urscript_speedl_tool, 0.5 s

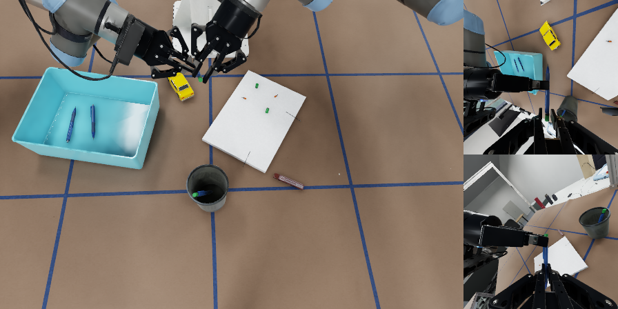R -65 576 483, 86 49 -16, -48 66 -58, 9. L -43 536 435, -51 74 -44, 86 49 -16, 24. Camera 802, 4 91 41, 100 -5 0

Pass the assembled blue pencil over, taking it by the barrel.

speedl(in_tool([0.000, 0.000, 0.000, 0.00, 0.00, 0.00]), a=5) # right
rq_move(254) # right
speedl(in_tool([0.014, 0.001, 0.006, 0.00, 0.23, 0.00]), a=5) # left
rq_move(185) # left
